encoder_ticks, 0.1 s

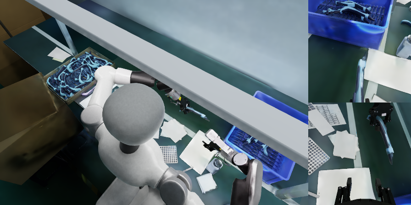R joints -48 72 55 -125 35 16 62, 335 -239 260, 38 66 -65, 92 -19 34, 50. L joints -89 35 91 -95 -75 46 -15, 466 -45 212, 24 -62 -75, -95 -31 -4, 24. Camera -134 -224 1165, 44 34 -83, 61 -80 0
1507,2869,2678,621,2442,2234,2749,50,1031,2441,3089,968,1199,2569,1873,24

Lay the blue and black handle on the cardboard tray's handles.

1507,2869,2678,621,2442,2234,2749,50,1043,2580,3134,1021,1112,2494,1945,0
